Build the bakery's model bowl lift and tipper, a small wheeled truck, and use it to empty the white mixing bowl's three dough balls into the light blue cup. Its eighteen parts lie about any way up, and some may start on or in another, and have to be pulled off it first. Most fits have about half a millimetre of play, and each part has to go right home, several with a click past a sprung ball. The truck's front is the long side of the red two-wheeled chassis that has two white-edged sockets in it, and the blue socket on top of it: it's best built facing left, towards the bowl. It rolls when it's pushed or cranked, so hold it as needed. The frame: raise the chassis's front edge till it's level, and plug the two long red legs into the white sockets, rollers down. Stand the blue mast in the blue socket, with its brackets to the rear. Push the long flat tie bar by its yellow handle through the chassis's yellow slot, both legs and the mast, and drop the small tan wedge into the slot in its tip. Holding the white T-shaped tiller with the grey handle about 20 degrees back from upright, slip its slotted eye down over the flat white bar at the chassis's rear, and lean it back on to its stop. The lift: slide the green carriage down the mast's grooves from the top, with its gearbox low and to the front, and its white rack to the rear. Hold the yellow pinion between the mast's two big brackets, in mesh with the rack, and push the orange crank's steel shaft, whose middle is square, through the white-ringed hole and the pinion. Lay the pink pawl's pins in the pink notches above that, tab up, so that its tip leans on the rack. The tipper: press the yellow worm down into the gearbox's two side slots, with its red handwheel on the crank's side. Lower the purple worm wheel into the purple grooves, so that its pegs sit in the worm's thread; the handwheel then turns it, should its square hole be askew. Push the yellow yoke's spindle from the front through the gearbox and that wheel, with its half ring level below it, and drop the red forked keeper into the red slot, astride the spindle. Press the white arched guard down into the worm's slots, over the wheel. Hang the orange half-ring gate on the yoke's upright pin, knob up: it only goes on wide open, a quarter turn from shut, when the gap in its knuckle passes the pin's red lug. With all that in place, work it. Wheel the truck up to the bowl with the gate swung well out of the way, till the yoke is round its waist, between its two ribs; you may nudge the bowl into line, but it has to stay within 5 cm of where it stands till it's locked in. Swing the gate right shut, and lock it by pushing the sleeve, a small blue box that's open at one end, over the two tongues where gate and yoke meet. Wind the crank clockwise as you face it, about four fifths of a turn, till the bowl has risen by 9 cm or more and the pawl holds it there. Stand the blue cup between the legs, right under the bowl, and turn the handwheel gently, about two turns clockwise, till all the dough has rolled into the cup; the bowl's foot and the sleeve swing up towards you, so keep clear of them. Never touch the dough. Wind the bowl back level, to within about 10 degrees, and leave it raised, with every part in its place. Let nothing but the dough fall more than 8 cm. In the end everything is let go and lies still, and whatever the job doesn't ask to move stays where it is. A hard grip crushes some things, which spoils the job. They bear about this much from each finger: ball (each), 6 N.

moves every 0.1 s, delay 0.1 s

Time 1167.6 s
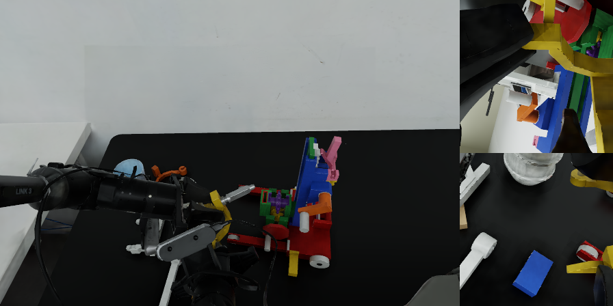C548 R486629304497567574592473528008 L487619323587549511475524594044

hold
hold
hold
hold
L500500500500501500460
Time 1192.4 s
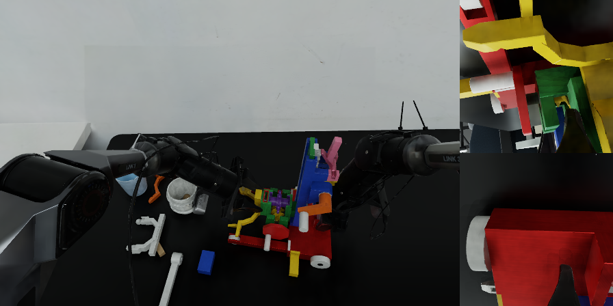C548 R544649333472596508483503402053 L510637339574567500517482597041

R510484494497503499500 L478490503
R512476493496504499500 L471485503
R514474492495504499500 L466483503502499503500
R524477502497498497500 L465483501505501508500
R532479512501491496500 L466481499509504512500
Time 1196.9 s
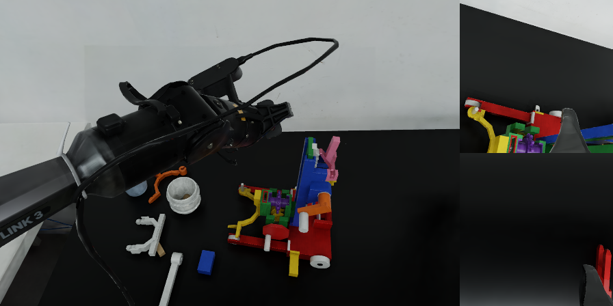C548 R645642359500598519600500501026 L511581338540560570587451492045

R508509487495503501500 L507475507515506501500
R507509487495504501500 L505479506514506501500
R507509487495504501500 L505480506513505501500
R507507489496504501500 L505479505513505501500
R505505492497503501500 L505481504512505501500
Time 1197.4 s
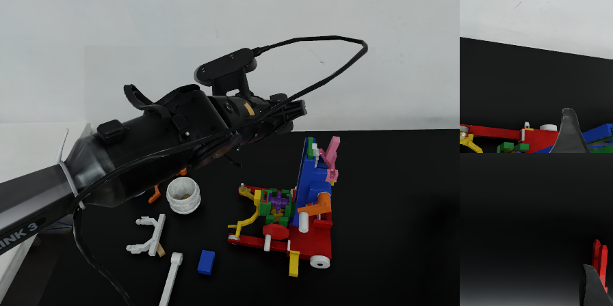C548 R646644358500598517600499501026 L515576336543552574587455480045

R503502496 L504482505511505500500
L504482505511505500500
L504483504511505500500
L503484504510504500500
L501487505508504500500
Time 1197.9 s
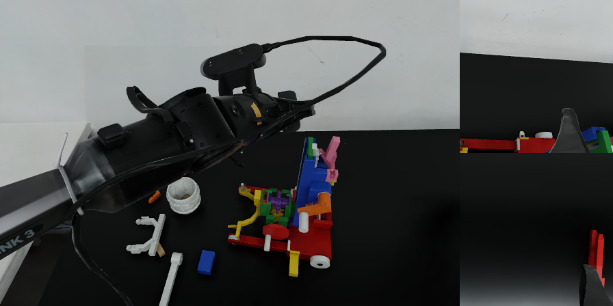C548 R648645356500599515600500499026 L518573336546547575587458473045

L499490506507503500500
L499491506506502500500
L498491506506502499500
L498491506506502500500
L498493506505502500500
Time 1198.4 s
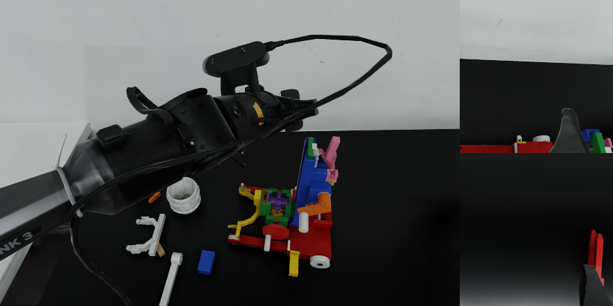C548 R648644356500599515600500499026 L519571335548545575586459470045

L498496505503501500500
L498498503
hold
hold
hold
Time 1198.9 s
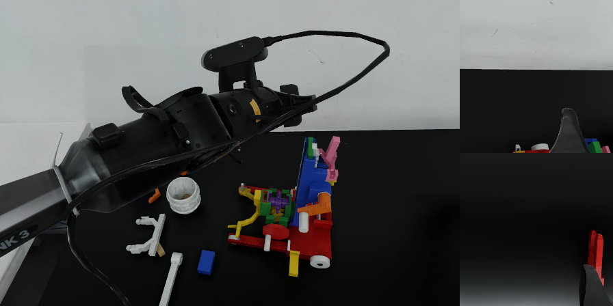C548 R648644356500599515600500499026 L518570336549542576585459468045

hold
R500511501
R500520503
R500525503
R501524503
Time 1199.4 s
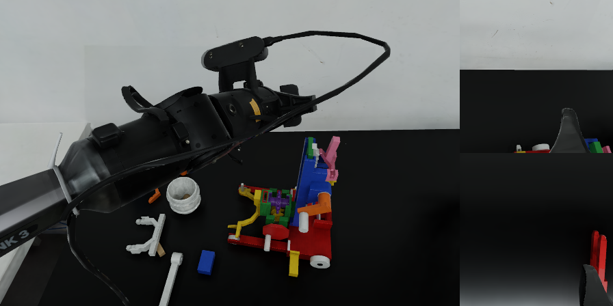C548 R648647356500599514600501499026 L518570336549542576585459467045

R501519504
R500516504
R499514504
R500511505
R500510505
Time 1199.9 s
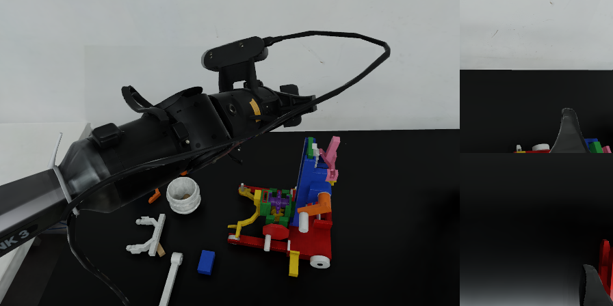C548 R648655356499599514600501498026 L518570336549542576585459467045

R500507504
R500506505
R500506506
R500505506
R500503505
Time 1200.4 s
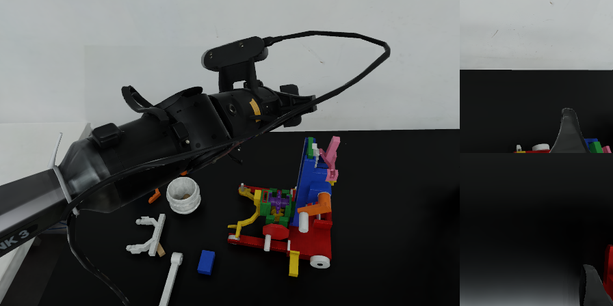C548 R648658356499599513600501498026 L518570336549542576585459467045

R500501505
R500500505
R500500504
R500500504
R500500503
